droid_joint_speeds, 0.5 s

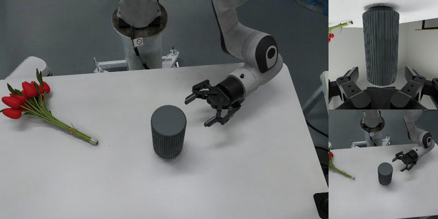R joints 27 45 20 -110 -89 73 -70, 541 171 127, 54 -84 2, 84 54 1, 85. Camera 921 53 873, -47 3 -88, 6 100 0

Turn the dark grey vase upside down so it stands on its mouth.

[0.00, 0.00, -0.01, 0.00, 0.00, 0.01, 0.00, 0.00]
